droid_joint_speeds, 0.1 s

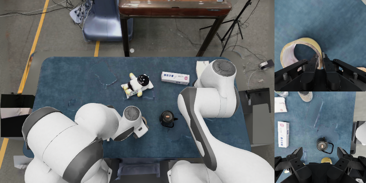R joints 1 -42 0 -154 -1 113 46, 329 -250 322, 1 -1 -100, -100 -1 -1, 85. L joints -16 5 -21 -168 12 172 45, 252 40 39, 0 0 -100, -66 75 -1, 7. Camera 51 4 1112, 38 2 -93, 3 -100 -1

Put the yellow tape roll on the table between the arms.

[0.00, 0.00, 0.00, 0.00, 0.00, 0.00, 0.00, 0.00, -0.02, 0.00, 0.02, 0.00, 0.00, 0.00, 0.00, 0.97]
